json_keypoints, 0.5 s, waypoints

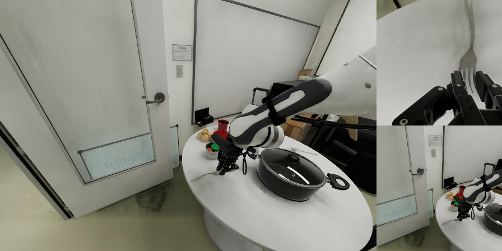R 674 274 55, 11 31 -94, 95 -32 0, 23. Camera 410 657 537, 72 -51 -47, -57 -82 1
{"arm": {"points": [661.6, 236.1, 168.2, 654.0, 280.5, 55.0, 694.7, 266.8, 55.0]}}

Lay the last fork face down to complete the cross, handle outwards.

{"arm": {"points": [461.6, 231.6, 177.4, 477.2, 271.0, 64.6, 493.5, 259.2, 64.6]}}
